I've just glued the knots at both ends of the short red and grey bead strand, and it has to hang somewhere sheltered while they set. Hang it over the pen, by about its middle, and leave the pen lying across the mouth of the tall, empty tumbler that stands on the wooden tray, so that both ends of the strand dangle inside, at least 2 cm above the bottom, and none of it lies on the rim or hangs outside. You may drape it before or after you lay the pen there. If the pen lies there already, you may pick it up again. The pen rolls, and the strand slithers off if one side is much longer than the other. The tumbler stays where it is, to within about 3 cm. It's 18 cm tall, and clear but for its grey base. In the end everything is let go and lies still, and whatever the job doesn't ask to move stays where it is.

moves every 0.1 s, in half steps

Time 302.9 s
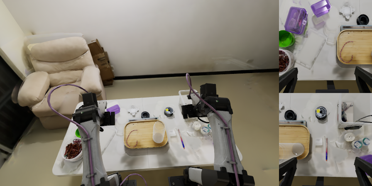C546 R565649351493586550599502511090 L446650341499589546600497507090

R502530498496500500460 L514526499494498500460
R502560498494500500460 L526554496488494497460
R502578494492500499460 L534568494484492497460
R504576496494500498477 L532568496486488499468
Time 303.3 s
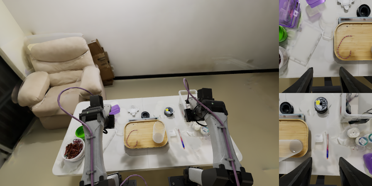C546 R565660350492590544599503511036 L451659340502593538600495507033

R506568502498500498487 L530564502490486499477
R508570505498500496500 L530568502490484499493
R508554505 L520552503492484499500
R508554505500500496500 L520552505492484501500
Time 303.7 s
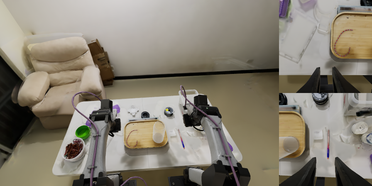C546 R565673349492592539599504510029 L457670338502595530599495511018

R508558505500500496500 L524558506490484501500
R508572501498500496500 L532576504486484499500
R508558501 L524564504488486499500
R510558505498500496500 L522562505488484499500
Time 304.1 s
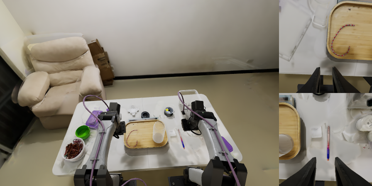C546 R565684348492593536599504510029 L462680338502598522599495515018

R510562507498500496500 L526564506488484499500
R510580505494500498500 L532578502484486499500
R508570503494500498500 L526566500488488501500
R510568505494500498500 L520566501488486501500
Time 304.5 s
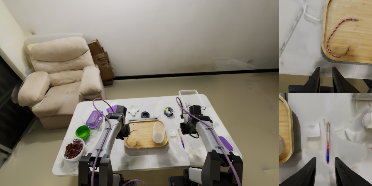C546 R566696348493594532599505509029 L468691337502599514598495519018

R508566507496498496500 L516564503490486501500
R508572505494498496500 L514572501486486499500
R506568500494498496500 L512566499486488499500
R506542504 L510544501492490499500
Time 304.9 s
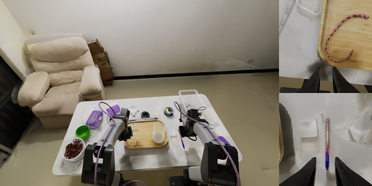C546 R566707347493596529599504509029 L470701337501600507597497524018

R506532506500500498500 L508536501494492500500
R506528506498500498500 L506534498494494500500
R504534500 L504536496492494499500
R502534494494500498500 L502534494490496499500
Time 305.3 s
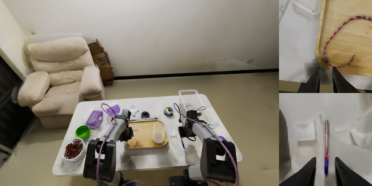C546 R567711349494595529600504509029 L470705338501600505596497527018

R502528494 L502528494492496497500
R502524494 L503526492492496497500
R502524494494500498500 L503526490492496499500
R503526492494500500500 L503526490490496499500
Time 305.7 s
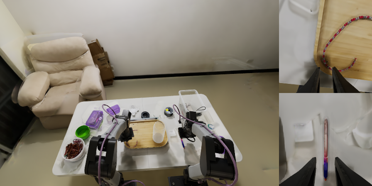C546 R567714349494596529600503509029 L471708339502600503596497527018

R503522492494500500500 L501524490492496499500
R501516492494500500500 L501518488492496499500
R501510492 L501512488494496500500
R501510492 L501510488494498500500
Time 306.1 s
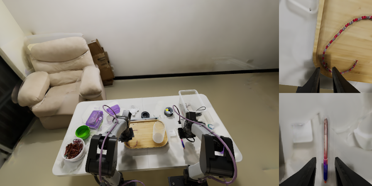C546 R567715349494596528600504509029 L471710339502600503596497528018

R501508490 L499510488494498500500
R501508490 L499510488494498500500
R501506490 L499508490494498502500
R501506490 L501504492
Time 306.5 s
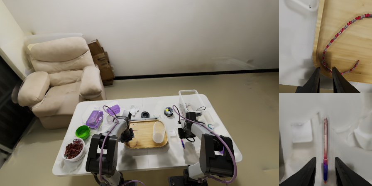C546 R567716349494596528600503509029 L471711338502600501596498529018

R499504492 L498502494
R499504492
R500502494
R500502496
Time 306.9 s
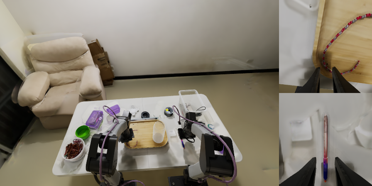C546 R567716348494596526600503509029 L471711338502600501596498529018

hold
hold
hold
R500514500 L500510498
R500526500 L500520500
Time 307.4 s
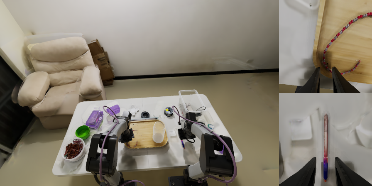C546 R567717347494597525600504509029 L471712337502600500596498529018

R502532502 L500526502
R501522510 L502522506
R503514516508500499500 L501518512
R503512518508500499500 L503514514
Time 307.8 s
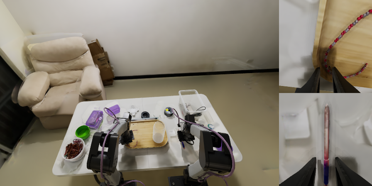C546 R567722346494597524600504509029 L471715336502600498596499529018

R503514514506500498500 L503516512
R503512512506500498500 L503516510
R501510512506500498500 L503520510
R501510514506500498500 L505524510
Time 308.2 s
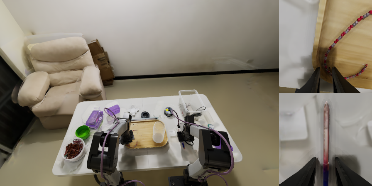C546 R567725346494597524600504509029 L471715336502600498596499529018

R501508514 L505526510
R503504512 L503524510
R503500510 L503524510
R501500508 L503524512
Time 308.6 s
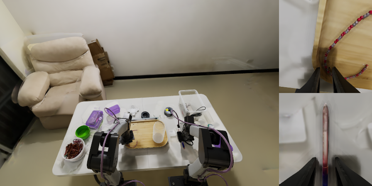C546 R567725347495597525600503509029 L471715336501600498596499529018

R501500508 L503524510
R500500506 L503524512
R502500506 L503524510
L503524512
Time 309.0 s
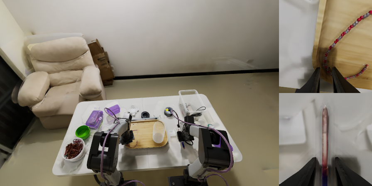C546 R567725348495596526600503509029 L471715336501600498596499529018

L503524512
L503524510
L503524512
L503524510
L503524512
L503524512
R500502500500500500495 L503510512504504498500
R498504500500500502495 L501494512504508498500
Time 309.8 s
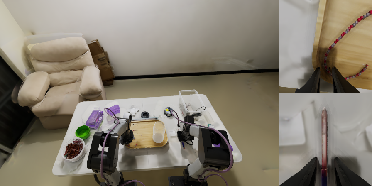C546 R567725348495596526600503509026 L471715336501600498596499529018

R498504500500500502492 L500494524504522498500
R498504498500500502492 L498496532504536498500
R498504496498500500492 L500500536504538498500
R498504496498500500492 L498504532504534498500
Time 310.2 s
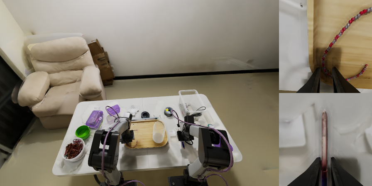C546 R567725349495596527600503509014 L471716338501600497599499517018

R498504494498500500493 L498504528506524498500
R498504494498502502495 L498504526506514496500
R499504492498502500495 L498504524508506499500
R499504492498502500495 L499506520506502498500
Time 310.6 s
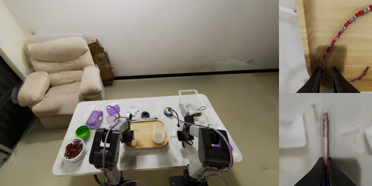C546 R567725349495596528600503509007 L471718339502600497599498511018

R501504492498500500495 L501504512506490498500
R501504492498502500495 L502504502504480498500
R501504492498502500495 L502504500504480500500
R499504492498500500506 L504500498504476500500
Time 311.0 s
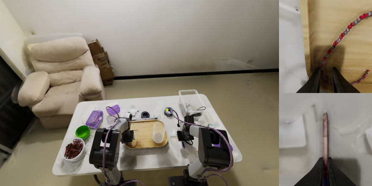C546 R567725349495596528600503509007 L471718339502600498598498518018

R501504492 L507502492504470500500
R501504492 L505502492504476500500
R501504492 L504502496504484500500
R499504492 L502504496502492500500
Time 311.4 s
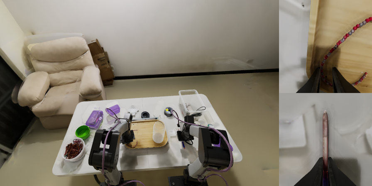C546 R567725349495596528600503509007 L472718339502600500596498528018

R499504492 L502504496
R499504492 L502504496
R501504492 L502504496
R501504492 L502504496
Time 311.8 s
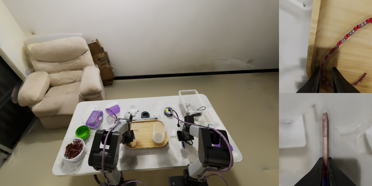C546 R567725349495596528600503509007 L472718339502600501595498530018

R501504492 L500504498
R499504492 L500504498
R499504492 L500504496
R499504492 L500504496
R501504492 L500504496
R501504492 L500504496
R501504492 L500504496
R499504492 L500504496
R499504492 L500504496
R495478492496498500500 L500504494498502500495
R493454491496494500500 L500504494498502500495
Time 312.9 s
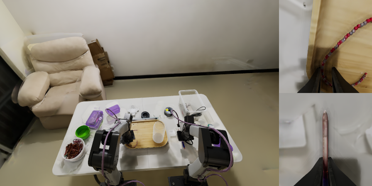C546 R567725348494596527600503509007 L472718338501600502595498530015

R490424493498490500500 L500502494498502500493
R488398503502486500500 L500504494496500498494
R485386515508484499500 L500504496498500498495
R483388511506484500500 L500502496498500498495
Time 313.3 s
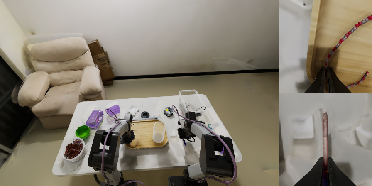C546 R566713348494596526599503513007 L472718338502600502596498530004

R480392499502484500500 L500502498498500500495
R480390495500484500500 L500504496
R482416497502486502500
R482414497502486502500
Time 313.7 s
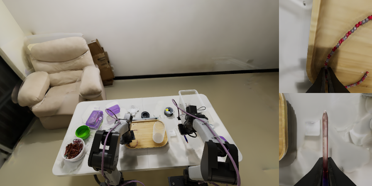C546 R565701348493597525598502519007 L472718338502600502596498530003

R480410493502484502500 L500502498498500498506
R478390499504482502500
R482408501508486503500
R478408497506486502500
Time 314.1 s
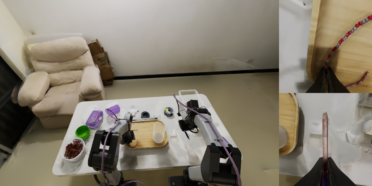C546 R563690349492597524597502525007 L472718338502600502596498530003

R473408490504484502500
R468392492504482502500
R474414496506486502500 L502502498
R461426489504484502500 L502502498
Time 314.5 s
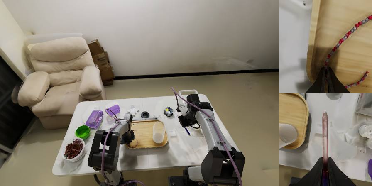C546 R560678349490597524595502531007 L472718338502600502596498530003

R447432484500480502500 L502502498
R433420487502476502500
R424432493504474502500
R417452488502476502500
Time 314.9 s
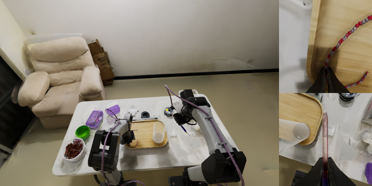C546 R549669348487596523590502545007 L472718338502600502596498530003

R411468486500476502500
R441474490502486502500
R446478496504490502500
R446480498506490502500
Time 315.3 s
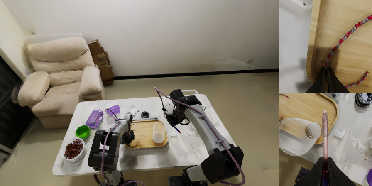C546 R539669346485597518584503554007 L472718338502600502596498530003

R438482500506488502500
R442480502508490505500
R459478507510496505500
R465476510512496505500
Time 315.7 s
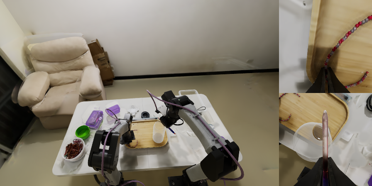C546 R531670344484598515580504560007 L472718338502600502596498530003

R467474512512496505500
R469474512512496505500
R471474512510498505500
R475476512510498505500
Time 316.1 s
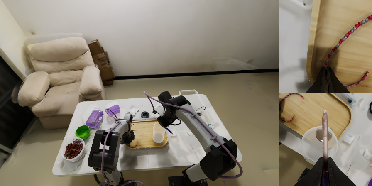C546 R527671344483598514578504563007 L472718338502600502596498530003

R475476512510498505500
R475476510510498505500
R477474510512498505500
R483474511512500507500
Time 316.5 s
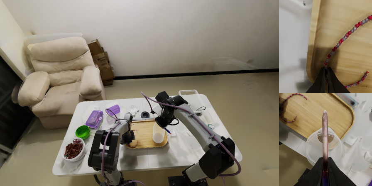C546 R525671344483598514577504564007 L472718338502600502596498530003

R489474511512500507500
R491474509510502505500
R491474509510500505500
R491474507510500505500
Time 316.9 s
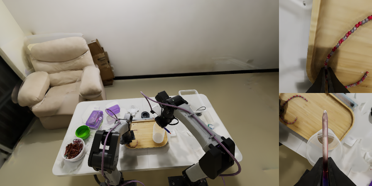C546 R524670345482597515577504564007 L472718338502600502596498530003

R494478506508500505500
R496484504506500504500
R498488502
R498490500
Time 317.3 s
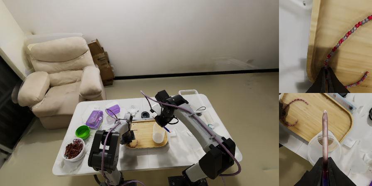C546 R523669346481597517577503564007 L472718338502600502596498530003

R500492500
R500492500
R500496500
hold
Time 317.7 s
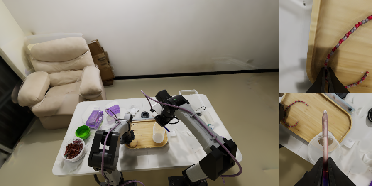C546 R523668346481596518577503564007 L472718338502600502596498530003

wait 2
R502512500
R502520500
R502528498
R504530496
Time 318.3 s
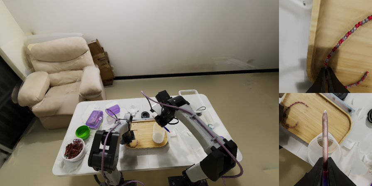C546 R523669346480596520577503564007 L472718338502600502596498530003

R502528496
R502528498
R504526496
R504526496
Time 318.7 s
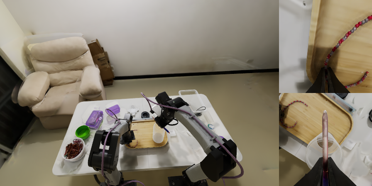C546 R523671346480596520577503564007 L472718338502600502596498530003

R504526496
R504522496
R504518494
R504514496
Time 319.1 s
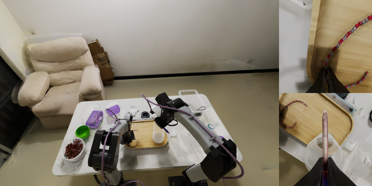C546 R523673346480596520577503564007 L472718338502600502596498530003

R504514494
R504516494
R505516492
R504512494
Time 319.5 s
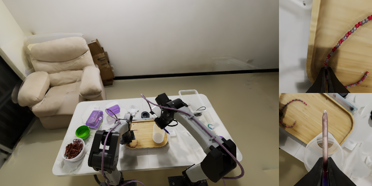C546 R523674346480596519577503564007 L472718338502600502596498530003

R502506496
R502506498
R502506498
R502506498
R500506496
R500506496
R500506496
R502504498
R502504498
R502504498 L502502498
R500504498
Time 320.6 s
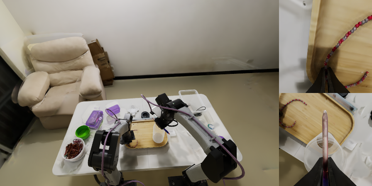C546 R523674346480596520577503564007 L472718338502600502596498530003

R500502498498500498522 L506474498504508498500
R500502498498500498522 L510446501510514499500
R500498502500500498513 L512418501518518499500
R500496506 L513394511526522500500
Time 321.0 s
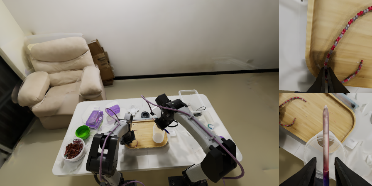C546 R524675345481597517577503564028 L473713336503600504597496525003

R498494506 L511386517528524500500
R498478506504502502500 L511384521528524500500
R498462506506502502500 L511382521528524502500
R497448508508504505500 L511380519530526502500
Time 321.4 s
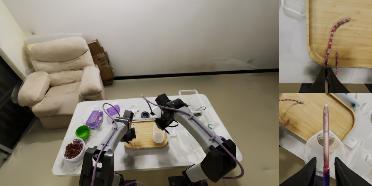C546 R524673345481597517577503564028 L476699337505599514599493514003

R495452510508504505500 L507408515524520502500
R507440509508506507500 L507394515526522502500
R518424505510506507500 L511372515532526502500
R540422505512508507500 L515356519536528502500
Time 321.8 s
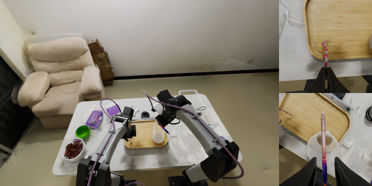C546 R525665346480596521578503562028 L478686337508597522600491503003

R558434502513506509500 L513354517538528501500
R573448495511504509500 L509370511534526502500
R549456491512498507500 L502410506524518504500
R547462491514496507500 L508412507524520504500
